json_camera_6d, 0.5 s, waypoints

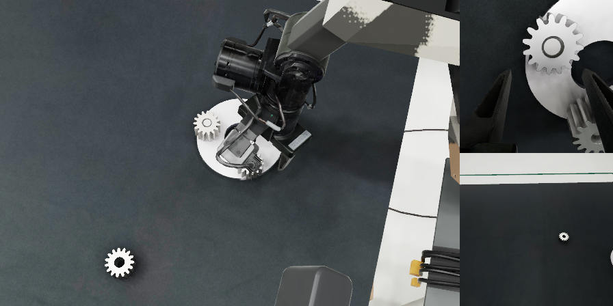R 54 -4 842, -13 52 84, -71 -64 29, 62. Camera 808, 0 -37 -93
{"arm": {"position": [0.054, -0.004, 0.842], "rotation": [-0.692, 0.563, -0.453, -0.711, -0.642, 0.288], "gripper": 0.062}}

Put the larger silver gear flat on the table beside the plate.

{"arm": {"position": [0.050, -0.047, 0.821], "rotation": [-0.851, 0.428, -0.305, -0.514, -0.797, 0.317], "gripper": 0.070}}
